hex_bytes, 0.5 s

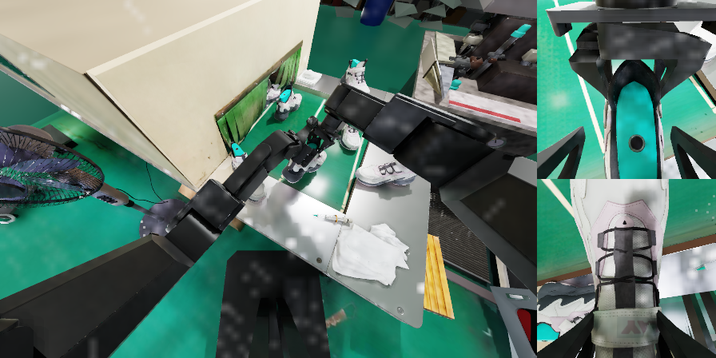R 176 458 395, -37 88 -29, 62 0 -78, 47. L 133 430 368, 57 68 47, 63 1 -78, 79. Base. Camera 616, 0 87 49, 100 0 0

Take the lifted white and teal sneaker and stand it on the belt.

800800800800800800C1B81380F8017FD80680EA4B800800800
